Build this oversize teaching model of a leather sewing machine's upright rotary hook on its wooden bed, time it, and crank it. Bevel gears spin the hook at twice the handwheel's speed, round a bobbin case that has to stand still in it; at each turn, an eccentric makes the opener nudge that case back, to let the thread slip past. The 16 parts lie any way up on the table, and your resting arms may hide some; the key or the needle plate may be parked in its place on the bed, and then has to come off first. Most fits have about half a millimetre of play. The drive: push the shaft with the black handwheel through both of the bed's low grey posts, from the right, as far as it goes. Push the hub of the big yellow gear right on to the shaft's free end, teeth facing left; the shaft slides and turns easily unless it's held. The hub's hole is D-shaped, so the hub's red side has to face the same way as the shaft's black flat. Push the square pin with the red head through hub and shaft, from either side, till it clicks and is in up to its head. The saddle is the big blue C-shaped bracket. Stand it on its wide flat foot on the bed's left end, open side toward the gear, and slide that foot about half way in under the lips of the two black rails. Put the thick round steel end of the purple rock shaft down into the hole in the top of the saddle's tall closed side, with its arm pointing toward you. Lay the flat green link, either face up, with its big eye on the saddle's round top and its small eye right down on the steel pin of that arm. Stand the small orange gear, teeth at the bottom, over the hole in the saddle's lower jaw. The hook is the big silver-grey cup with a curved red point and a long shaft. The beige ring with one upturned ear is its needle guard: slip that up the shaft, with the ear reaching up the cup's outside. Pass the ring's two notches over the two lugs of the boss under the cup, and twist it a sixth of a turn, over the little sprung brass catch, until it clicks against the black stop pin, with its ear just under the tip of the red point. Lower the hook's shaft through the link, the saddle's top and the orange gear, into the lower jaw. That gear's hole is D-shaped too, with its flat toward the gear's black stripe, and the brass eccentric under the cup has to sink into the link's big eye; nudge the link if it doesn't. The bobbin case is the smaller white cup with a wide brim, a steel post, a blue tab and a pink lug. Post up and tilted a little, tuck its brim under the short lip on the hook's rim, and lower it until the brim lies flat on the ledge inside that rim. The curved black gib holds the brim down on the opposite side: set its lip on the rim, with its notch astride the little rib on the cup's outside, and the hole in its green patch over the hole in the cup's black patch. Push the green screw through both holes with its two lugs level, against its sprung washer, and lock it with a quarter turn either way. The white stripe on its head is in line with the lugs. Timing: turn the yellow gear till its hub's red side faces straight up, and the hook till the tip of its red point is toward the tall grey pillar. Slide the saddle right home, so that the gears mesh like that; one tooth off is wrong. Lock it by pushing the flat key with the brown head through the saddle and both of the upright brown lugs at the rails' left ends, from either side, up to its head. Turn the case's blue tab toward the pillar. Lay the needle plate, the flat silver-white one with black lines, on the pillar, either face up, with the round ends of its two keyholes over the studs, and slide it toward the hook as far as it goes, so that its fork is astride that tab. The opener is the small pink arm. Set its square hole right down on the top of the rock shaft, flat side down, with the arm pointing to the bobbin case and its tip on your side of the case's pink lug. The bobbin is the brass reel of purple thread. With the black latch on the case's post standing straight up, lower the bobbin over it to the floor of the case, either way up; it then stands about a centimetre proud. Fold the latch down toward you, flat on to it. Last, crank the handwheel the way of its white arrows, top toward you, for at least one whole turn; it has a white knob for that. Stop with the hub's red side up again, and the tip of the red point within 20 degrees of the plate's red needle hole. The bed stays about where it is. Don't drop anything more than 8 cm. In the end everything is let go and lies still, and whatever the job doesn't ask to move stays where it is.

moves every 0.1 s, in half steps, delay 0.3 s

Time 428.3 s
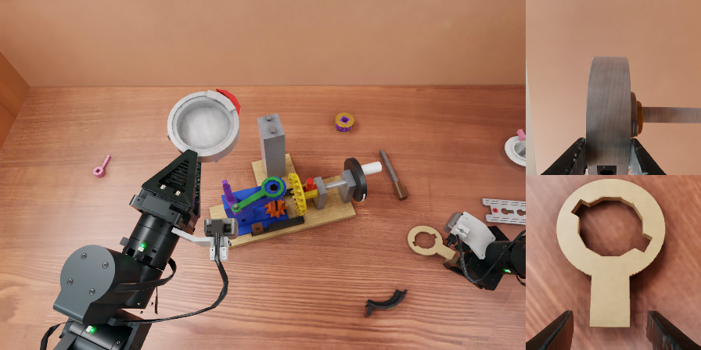C560 R587683305466590529566501575046 L473601319540486591493598518026

hold
hold
R500500500500500500460
R500500500500500500460
R500500500500500500478
